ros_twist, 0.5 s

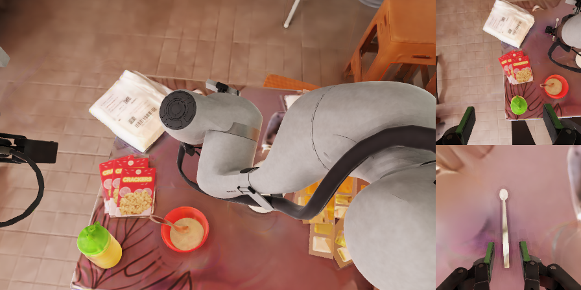R 612 78 27, 40 -13 -91, -30 -95 0, 33. L 347 316 389, 46 0 -89, -1 -100 0, 86. Camera 129 7 849, 49 7 -87, 13 -99 0

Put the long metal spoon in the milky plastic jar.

right_twist: {linear: {x: 0.000, y: 0.000, z: -0.014}, angular: {x: 0.00, y: 0.00, z: 0.00}}
right_gripper: {position: 0.034}
left_twist: {linear: {x: 0.000, y: 0.000, z: 0.000}, angular: {x: 0.00, y: 0.00, z: 0.00}}
left_gripper: {position: 0.086}
